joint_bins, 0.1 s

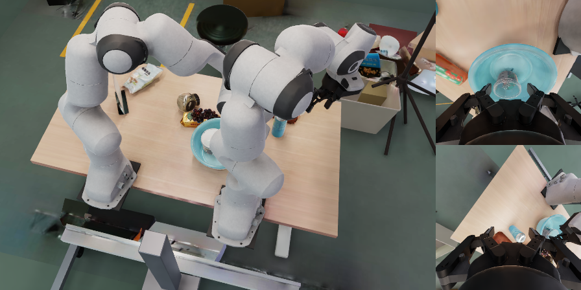R joints -32 -8 2 -137 3 111 61, 349 -434 219, -24 20 -95, -63 71 31, 85. L joints -33 16 -35 -130 24 119 -32, 202 -139 101, 5 41 -91, -99 13 0, 85. Camera -536 -319 1303, 50 14 -85, 28 -96 0

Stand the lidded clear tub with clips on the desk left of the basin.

128 128 128 128 128 128 128 255 127 131 129 130 130 126 127 255
